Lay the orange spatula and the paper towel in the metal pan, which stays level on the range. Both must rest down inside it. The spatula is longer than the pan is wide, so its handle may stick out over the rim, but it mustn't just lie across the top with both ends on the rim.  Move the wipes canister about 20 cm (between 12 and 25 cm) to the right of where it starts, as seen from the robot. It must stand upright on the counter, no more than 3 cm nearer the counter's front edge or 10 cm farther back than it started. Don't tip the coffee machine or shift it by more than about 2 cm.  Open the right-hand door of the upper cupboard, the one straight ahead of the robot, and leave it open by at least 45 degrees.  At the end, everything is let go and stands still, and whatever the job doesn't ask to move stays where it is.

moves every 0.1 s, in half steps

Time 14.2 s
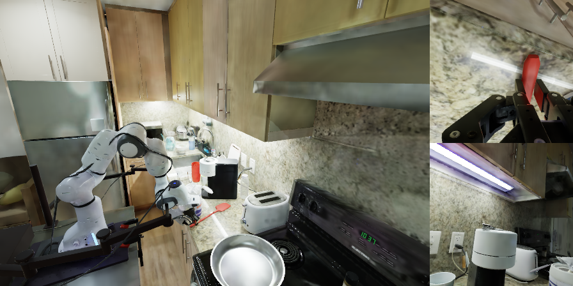C518 R474715509526593526430500571017e413564464

R497500497498500501482
R497500497498500501484
R497500497498500501484
R497500497498500501484
hold
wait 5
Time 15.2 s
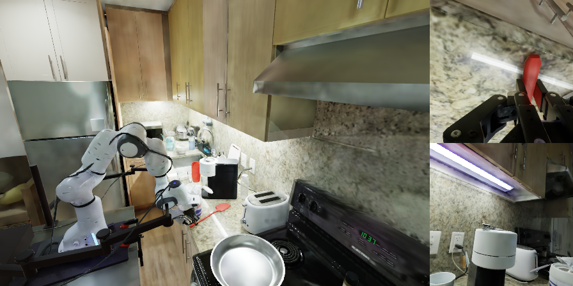C518 R475715509526593526430500571016e412564464

hold
hold
hold
hold
hold
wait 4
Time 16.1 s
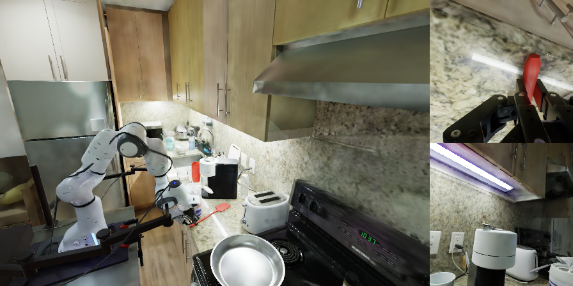C518 R474715508526593525430500571016e412564464

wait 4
R500480494
R500458487
R499434469502508499490
R501414456502514499490
R501400443503520497490
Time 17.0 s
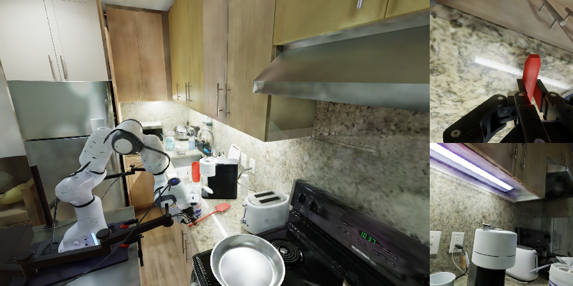C518 R473710503525594524432500574016e408559462

R500394439503524497490
R500418458503518497490
R500442479501512497490
R504464499503506497490
R507478510503504497490
